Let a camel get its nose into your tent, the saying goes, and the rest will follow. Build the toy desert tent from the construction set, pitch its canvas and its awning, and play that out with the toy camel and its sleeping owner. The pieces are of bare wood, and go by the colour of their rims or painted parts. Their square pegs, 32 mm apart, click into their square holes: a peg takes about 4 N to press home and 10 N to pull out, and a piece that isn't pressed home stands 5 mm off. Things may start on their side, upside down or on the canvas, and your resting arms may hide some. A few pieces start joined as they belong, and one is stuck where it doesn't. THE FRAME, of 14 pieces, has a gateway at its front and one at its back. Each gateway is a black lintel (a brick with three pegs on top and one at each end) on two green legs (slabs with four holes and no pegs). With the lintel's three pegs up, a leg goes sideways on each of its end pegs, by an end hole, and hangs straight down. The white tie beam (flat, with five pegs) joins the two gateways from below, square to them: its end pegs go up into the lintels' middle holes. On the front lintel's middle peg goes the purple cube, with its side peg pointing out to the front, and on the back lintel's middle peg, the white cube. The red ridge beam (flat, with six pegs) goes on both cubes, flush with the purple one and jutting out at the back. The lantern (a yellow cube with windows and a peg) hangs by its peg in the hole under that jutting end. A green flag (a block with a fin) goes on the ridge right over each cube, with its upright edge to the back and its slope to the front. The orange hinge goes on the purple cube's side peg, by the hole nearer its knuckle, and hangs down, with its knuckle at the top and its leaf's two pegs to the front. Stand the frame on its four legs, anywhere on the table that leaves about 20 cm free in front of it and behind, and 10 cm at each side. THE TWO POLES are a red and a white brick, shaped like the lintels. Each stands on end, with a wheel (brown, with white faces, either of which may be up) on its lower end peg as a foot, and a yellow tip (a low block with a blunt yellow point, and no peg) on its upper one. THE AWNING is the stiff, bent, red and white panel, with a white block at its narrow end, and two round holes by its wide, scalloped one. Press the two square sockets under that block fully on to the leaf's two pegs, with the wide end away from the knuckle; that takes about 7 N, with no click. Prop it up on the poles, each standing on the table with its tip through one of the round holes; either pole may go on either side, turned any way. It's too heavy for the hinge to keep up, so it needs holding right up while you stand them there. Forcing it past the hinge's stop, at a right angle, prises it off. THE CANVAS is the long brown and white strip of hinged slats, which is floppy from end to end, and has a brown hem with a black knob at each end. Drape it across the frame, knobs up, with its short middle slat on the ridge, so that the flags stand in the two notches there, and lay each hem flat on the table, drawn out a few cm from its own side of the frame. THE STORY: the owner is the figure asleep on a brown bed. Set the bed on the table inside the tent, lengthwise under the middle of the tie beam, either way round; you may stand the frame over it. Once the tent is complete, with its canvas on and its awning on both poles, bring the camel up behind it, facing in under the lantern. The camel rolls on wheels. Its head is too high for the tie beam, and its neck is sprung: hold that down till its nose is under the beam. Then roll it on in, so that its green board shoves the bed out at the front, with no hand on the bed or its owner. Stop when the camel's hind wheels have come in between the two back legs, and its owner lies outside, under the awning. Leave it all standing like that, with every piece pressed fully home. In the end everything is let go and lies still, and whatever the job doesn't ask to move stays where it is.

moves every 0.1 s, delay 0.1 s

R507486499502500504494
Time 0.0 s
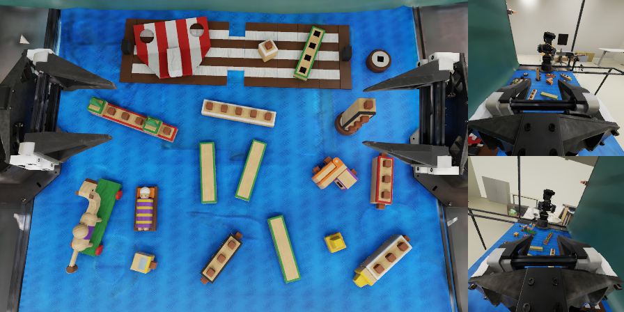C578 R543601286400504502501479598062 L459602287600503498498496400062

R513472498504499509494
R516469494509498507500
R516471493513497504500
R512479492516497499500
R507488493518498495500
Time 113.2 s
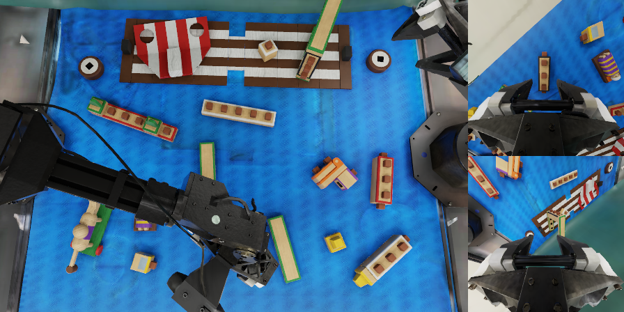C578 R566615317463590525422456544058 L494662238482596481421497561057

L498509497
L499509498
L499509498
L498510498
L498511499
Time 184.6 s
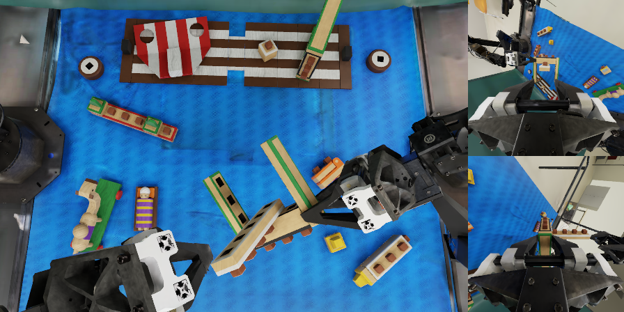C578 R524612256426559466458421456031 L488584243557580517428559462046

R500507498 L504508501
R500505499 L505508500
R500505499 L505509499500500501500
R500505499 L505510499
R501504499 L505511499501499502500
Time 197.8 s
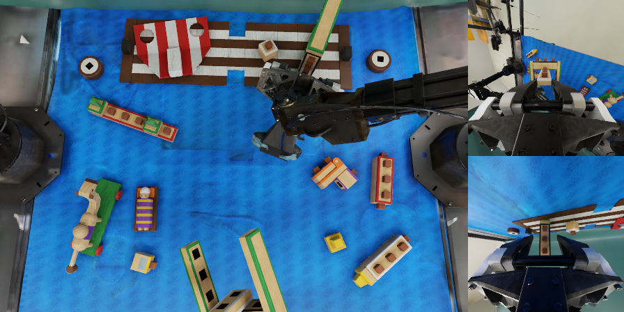C578 R535655326526570567407500536059 L483598218558581505420558482031

R502497503
R502497502
R502497502
R502497502
R502497503
R502497503
R502497502
R502497502
R502497502
R502497503
R504503508
R506508513
R506510513501500499500
R505510512
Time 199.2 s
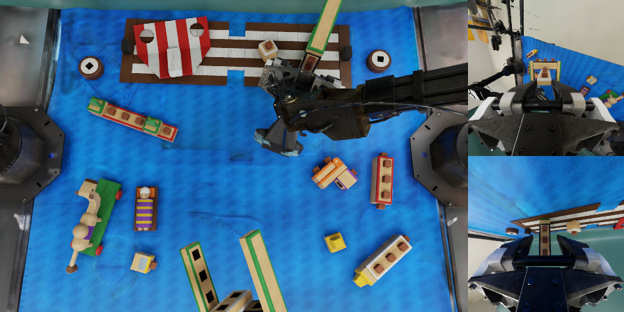C578 R536657329526569567407500536059 L483598218558581505420558482031

R505509509
R504508508
R504508507
R503506504
R503505504
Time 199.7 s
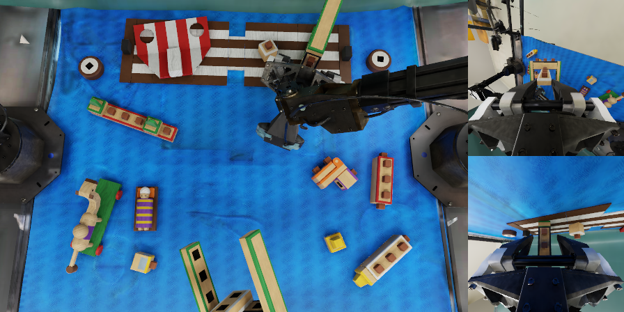C578 R537661333526569568407500536059 L483598218558581505420558482031

R503505505
R503506506
R503505505
R502503502
hold
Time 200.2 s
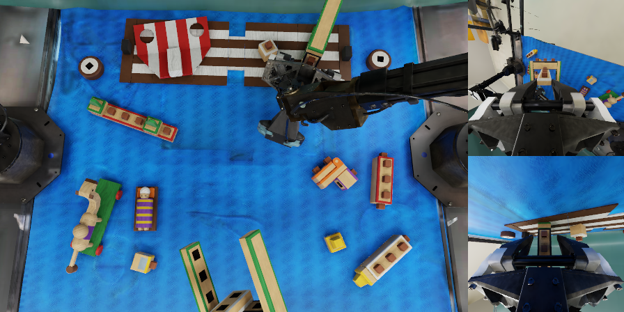C578 R538662334526569568407500536059 L483598218558581505420558482031

hold
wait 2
R501501500500500500460
R501500500500501500460
R501500500500501500460
R501500500500500500470
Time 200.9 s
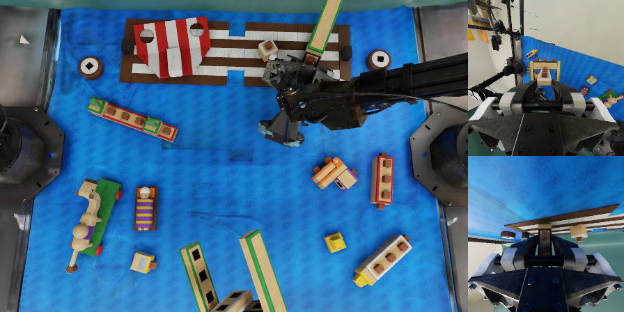C578 R538663334526569568407500536031 L483598218558581505420558482031

R500500500500500500470
R500499500500500500470
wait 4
R498485500500500501490 L502500508495495504490
R495470501501500503490 L504499516490489507490
R500463500501499502490 L507500523488485509490
R504462498501498501490 L509500527488483510490
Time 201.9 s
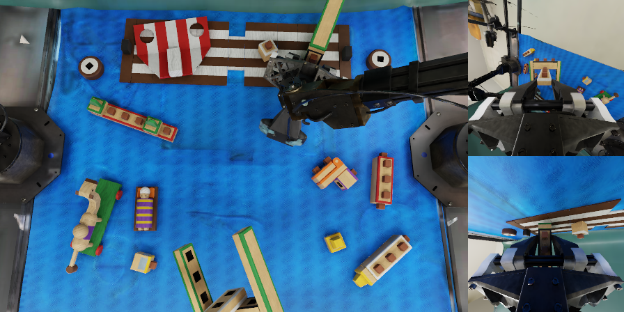C578 R539657334527568568407501536031 L483598221551586504419550470031

R512466491501493498490 L508501525488484510490
R519469485502488494490 L507502524488485511490
R518474479503483492490 L506502523488485511490
R513478476503480491490 L506503523488484511490
R510481475504479491490 L506503523488484511490
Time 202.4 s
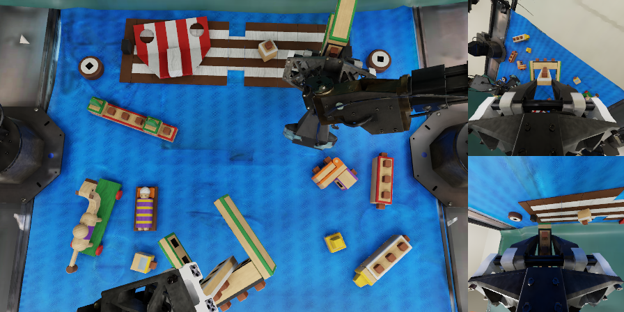C578 R546646329521565573402509520031 L486599232537593499423529443031

R508482476504479491490 L506503523488484511490
R506482477505479491490 L506503523488485511490
R504484477505479491490 L507503524488485511490
R503485476506479491490 L506503523488485511490
R503485477506479491490 L506502523487485511490
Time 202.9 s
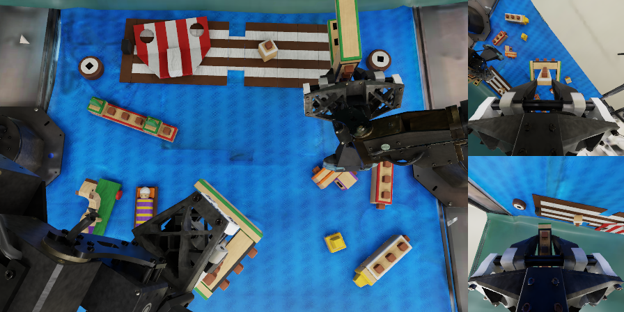C578 R550639319506558581403522491031 L488601242522597490437506423031

R502486477506478492490 L506503523487485511490
R501486477506478492490 L506502523487485511490
R501486477507478492490 L506502523487486511490
R500487476508479492490 L506501523486486511490
R499488476508479493490 L506501523486486511490
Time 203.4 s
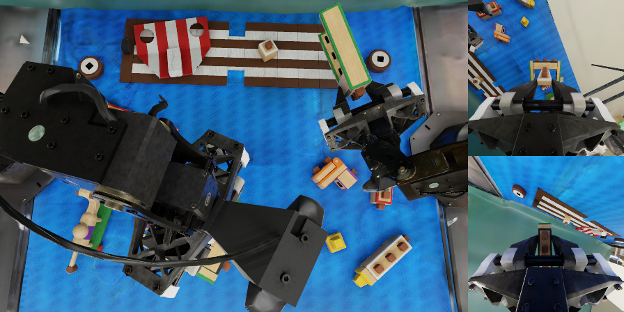C578 R551634310488553584412534466031 L491602251511597478456485412031

R499488476508479493490 L506501522486487511490
R499488476509479493490 L506501523485487511490
R498487475509479493490 L506501523485487511490
R497487475510479493490 L505502522485488511490
R496488474511479494490 L505502520486489510490
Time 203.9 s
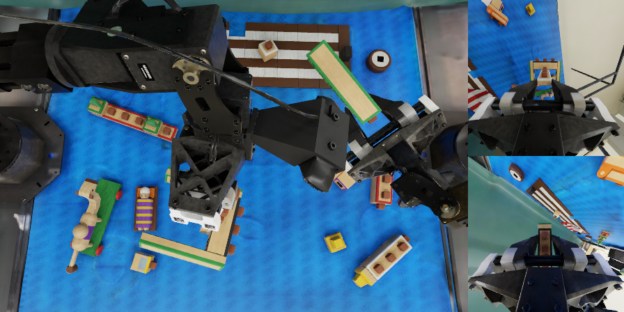C578 R551629299465545582432548445031 L494604263500591459483459410031

R495490473512479493490 L504508514489493508490
R494491472513479492490 L502515509492496506490
R493491471514480492490 L502518502494499504490
R493489470514481493490 L502521499496499505490
R490488467515482493490 L501515498497500504490
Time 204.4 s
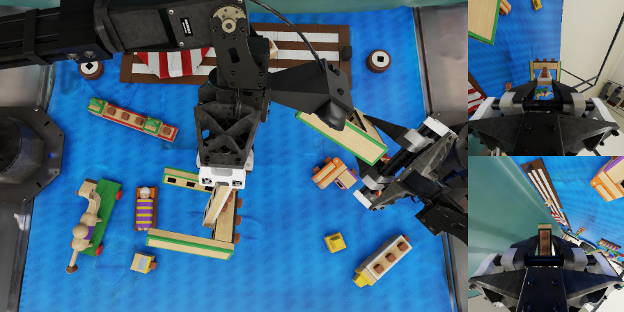C578 R549625287446537576456564437031 L496609268497587451495451413031

R487487464516483494490 L498508498497501502490
R481487461517485494490 L497503499
R478488459517487494490 L497501498
R469491468515492495490 L497500498
R462493475512495497490 L498500498
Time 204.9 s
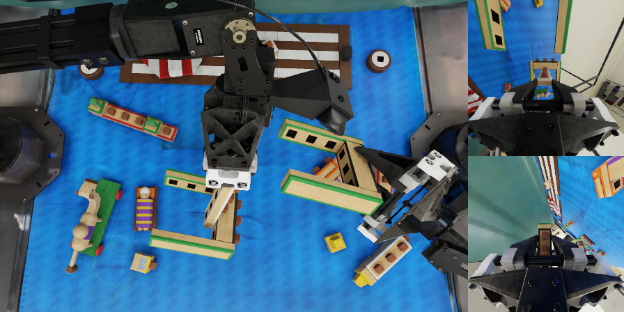C578 R542621273435526571476581447031 L497611268495587451495450413031

R467494484508498499490 L497500498
R465493495504500499490 L497500498
R461492501 L497500498
R462491504 L498500499
R465492504 L497500499
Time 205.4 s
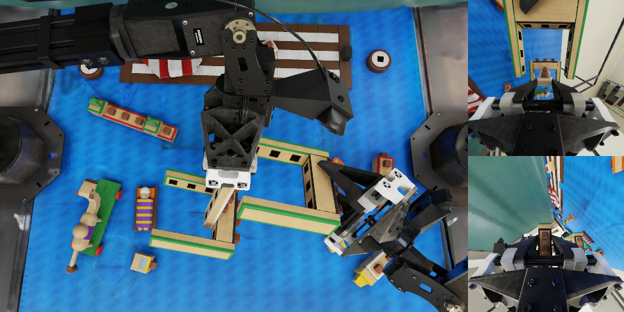C578 R527619272435524572478585452031 L497611268495587451495450413031

R469492502 L497500498
R477493501 L498500498
R480494500502499501490 L498500499
R482494500 L497500499
R482494501 L497500498
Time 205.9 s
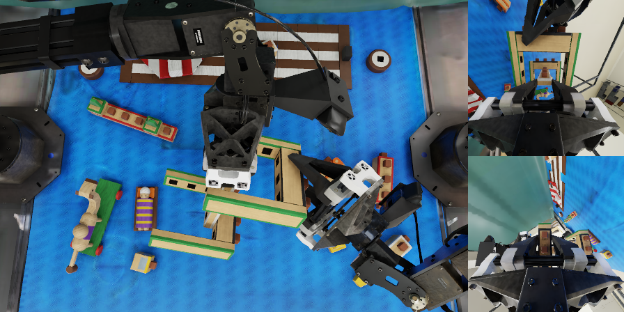C578 R518618273435523572478585452031 L497611268495587451495450413031

R486494501 L498500498
R488494500 L497500498
R488493499 L498500498
R488493499 L497500498
R488493499 L498500498
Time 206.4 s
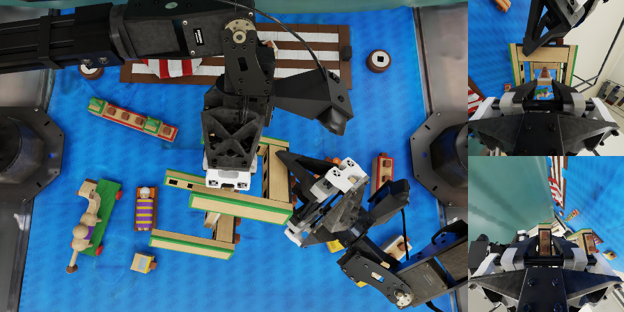C578 R514617274435523572478585452031 L497611268495587451495450413031

R487494500 L498500498
R489494499 L497500498
R493495499 L497500498
R495495498 L497500498
R495494498 L497500499
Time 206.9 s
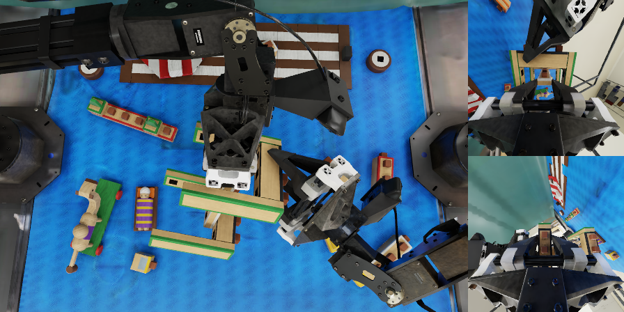C578 R512617275435523572478585452031 L497611268495587451495450413031

R495494497 L497500498
R495494497 L498499499
R496495498
R496496498
R497496499
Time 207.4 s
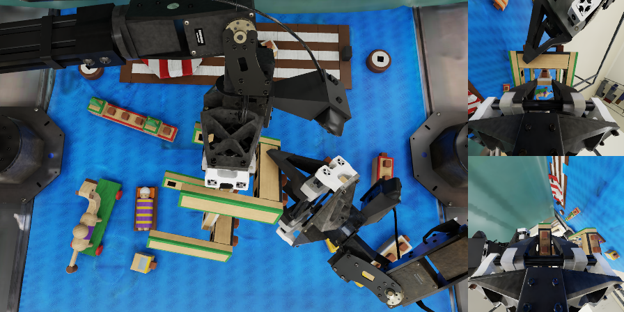C578 R512617274434523572478585453031 L496612267494586449495448414031

R497496499
R497496499
R497496499 L500498500
R497496499 L500498500
R497496499 L500498500
R497496499 L500498500
R498497499 L500498500
R498497499 L500498500
R498497499 L500498500
R498497500 L500498500
R498497500 L500498500
R498497499 L500498500
R498497500 L500498500
hold
L500498499
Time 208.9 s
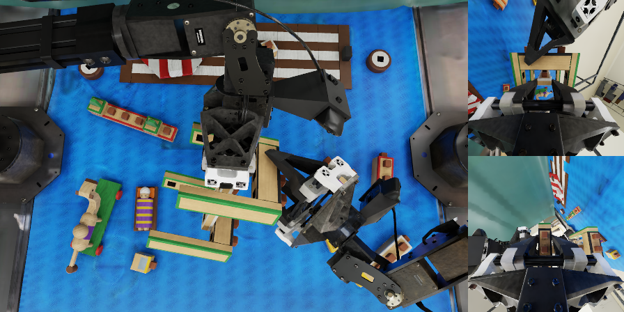C578 R511616274434522572478586453031 L496612267494586449495448415031

hold
hold
L500498500
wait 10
R500502499499500499490 L503500500500499499490
R501504499498500499490 L506500500500498497490
R501504499 L506500500500498497490
R500503500 L503500500
R500502500
R500502500
hold
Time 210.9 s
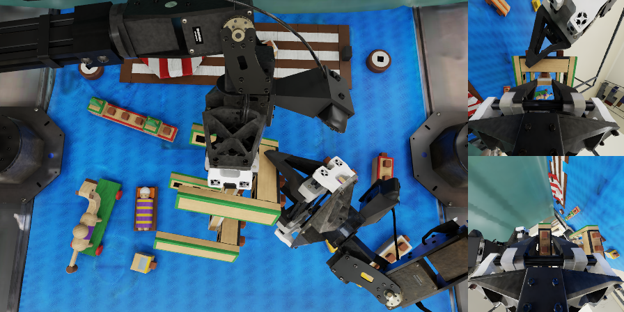C578 R511617274434524571479585452031 L498611267498586449495449414031

hold
hold
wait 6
L503500500500499499490
L505500499500499498490
L507500500500498497490
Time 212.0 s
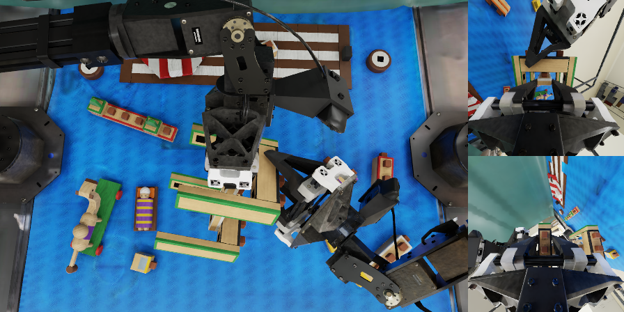C578 R511617274434524571478585452031 L498612267499586449495449414031

L508500500500498497490
L507500500500498497490
L506500500500498497490
L504500499
L502499499
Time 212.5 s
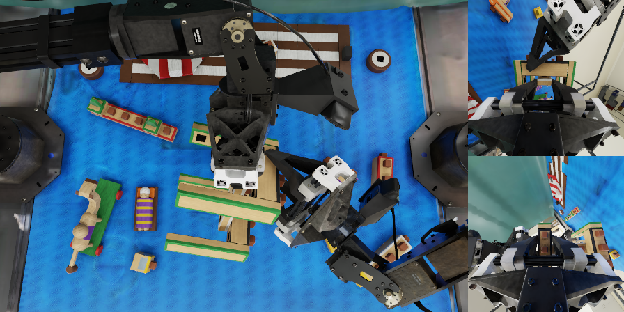C578 R511617274435524572478585452031 L500612267503586449495449414031

L502498500
L502499499
L502499500
L502498500
L502499500
L502499499
L502498499
L502499499
L502499499
L502499499
L502499499
L502499500
R498499501 L504499500
R496498502 L505499499
R495498503 L509499500500499497490
R493497506499501502490 L512500499499498496490
R492496507 L514500499499498495490
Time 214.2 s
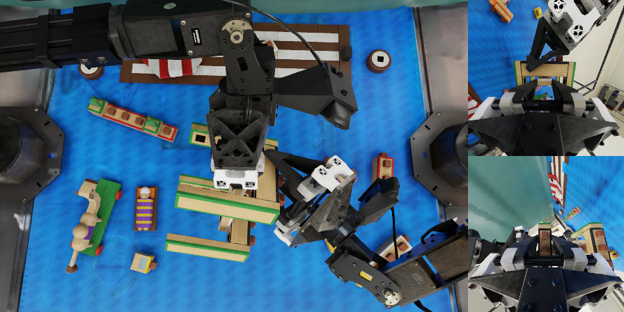C578 R510616274434524571479585452031 L500612267503586449495449414031

R492495507 L515500500500498495490
R493496507 L513501500500498496490
R493496507 L513500500500498496490
R493496507 L513500500500498496490
R493496507 L513500500500499496490
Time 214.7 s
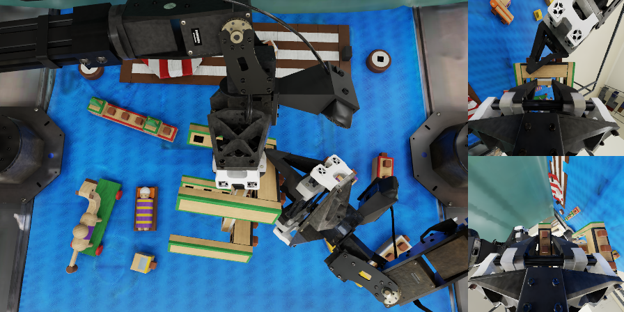C578 R510616274434524571479585452031 L501612267504586448496449414031

R495497504 L510500500500499497490
R497499502499500501490 L507500500500500498490
R498500501 L504499500500500499490
R500500499 L501499500500501500490
R500501499 L501499500
R501501499 L501500500
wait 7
R499500500 L503500500
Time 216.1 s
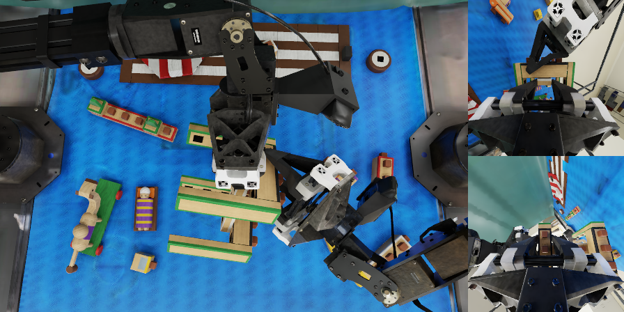C578 R510616274434523571478585452031 L501612267504586448496449414031

R497499501 L504500500500500499490
R495498504 L509501500500499497490
R492496507499501501490 L513502500500498495490
R491496508 L516501500500498494490
R490495509 L518502500500497494490
R489494509 L517501500499497494490
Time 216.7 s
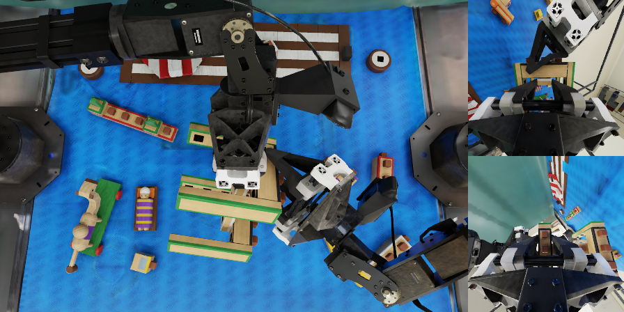C578 R510617275435524572478585452031 L501612267504586449495449414031

R489493509 L516500500499497494490
R489493508 L515500500499498494490
R489492508 L515500500499498495490
R491494505 L510499500499498496490
R493495504 L507499499499499497490
R494495502 L504499499499499498490
R496496500501499501490 L502498499499500499490
R498498499 L499498499499500500490
R498498499 L498498499
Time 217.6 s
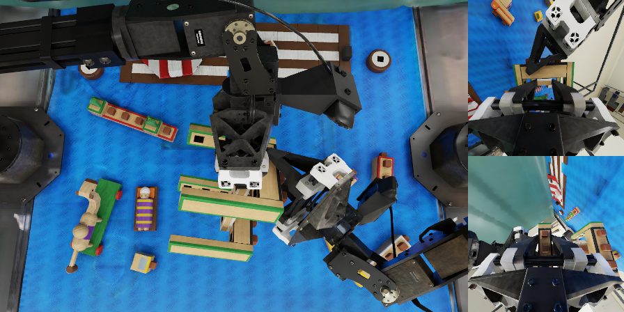C578 R510617275435524572478585451031 L502612267504586449495449414031

R498498499 L498498499500500501490
R499498498 L497498499
R499499498 L498498500
R499498499
L499498499
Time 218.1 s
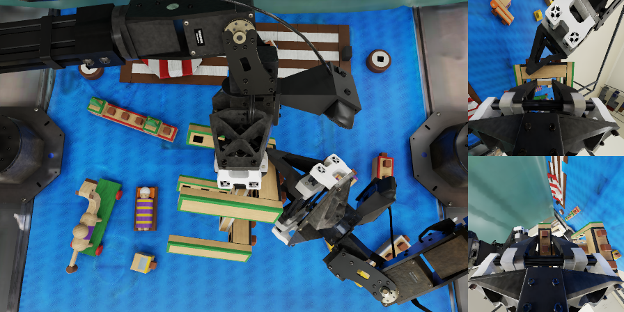C578 R510617275434524572477584452031 L501612267504586449495449414031

R500499498 L499498499
R500499498 L499498499
L499498499
R500499498 L499498499
hold
L499498500
hold
L499499500500500500517
L499499500500500500517
L499499500500500500514
hold
R499499504
R499499503
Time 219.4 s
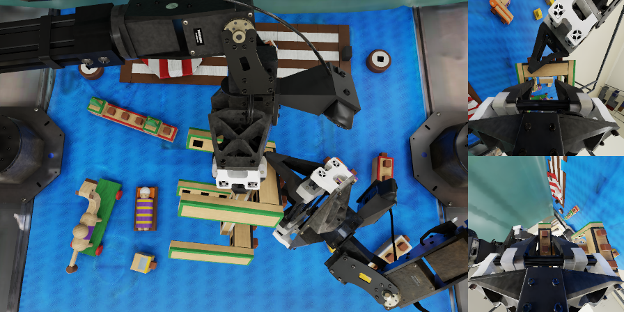C578 R510617273434524571478585452031 L501612267504586449495449414046

R500499503
R499499502 L501492504
R499499503 L501484508500500499500
R500499503 L500477513
R499499503 L500476517
R503498504493502504490 L500475520
R507495505486504509490 L500478521
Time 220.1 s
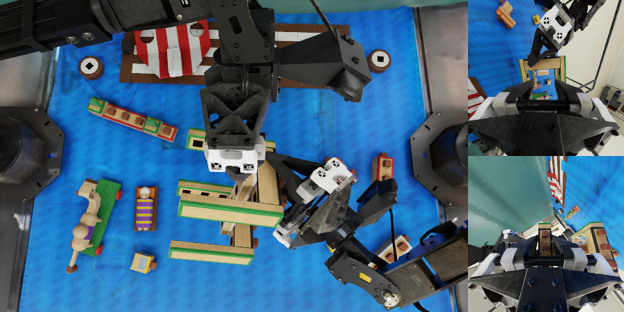C578 R510617273434524571478584450031 L500599272506586449492449414046

R507494505484504511490 L494477518500497501516
R507493504485504511490 L488475516500496500516
R506495503486503510490 L485473515501495499509
R505497503485504510490 L476472513502490501500
R505497502485504510490 L472479511502487503500
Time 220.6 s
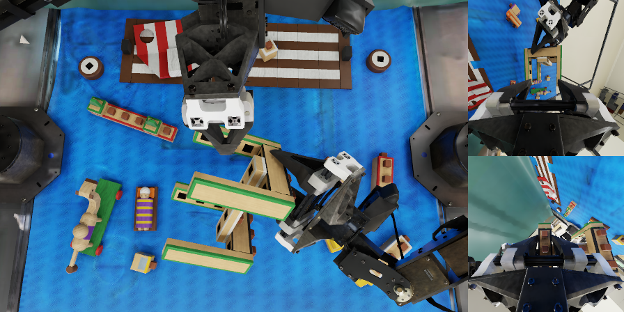C578 R512617274434530568464567436031 L495587278510586450498450413062

R504497502488504509490 L475488509502488503500
R503497502488504509490 L478497508501487505500
R503498502488504508490 L481502506501486506500
R503498501488503508490 L483504506502486507500
R503497502491503506490 L489505504502491505500
